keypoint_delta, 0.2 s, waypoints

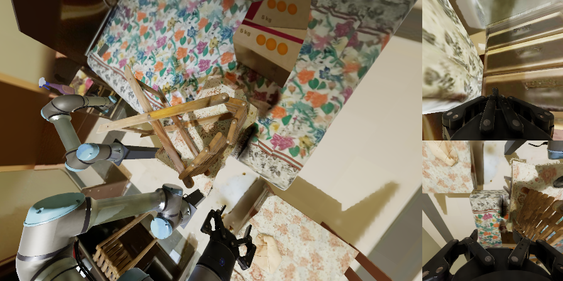R -44 454 -191, 25 88 40, -82 -3 58, 87. L -1589 1035 697, -52 50 69, -80 0 -60, 0. Camera 1458, -27 96 10, 96 27 0

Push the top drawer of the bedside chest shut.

R500500500504500497496500503 L492510499494500494494500495
